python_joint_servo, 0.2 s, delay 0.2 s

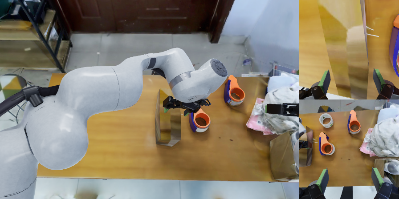R joints -2 -63 -10 -160 -5 125 -5, 347 -412 386, 47 1 -88, -1 -100 -2, 87. L joints -20 44 -39 -85 36 102 -64, 450 -116 124, 0 29 -96, -6 -96 -29, 88. Camera 69 -10 954, 47 1 -88, 2 -100 0
right.servo_j([-0.035, -1.096, -0.172, -2.793, -0.086, 2.176, -0.088])
right.gripper.move(0.087)
left.servo_j([-0.354, 0.766, -0.688, -1.476, 0.630, 1.782, -1.121])
left.gripper.move(0.088)

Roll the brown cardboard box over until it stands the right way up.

right.servo_j([-0.028, -1.083, -0.171, -2.786, -0.086, 2.177, -0.075])
right.gripper.move(0.088)
left.servo_j([-0.379, 0.780, -0.674, -1.443, 0.647, 1.751, -1.124])
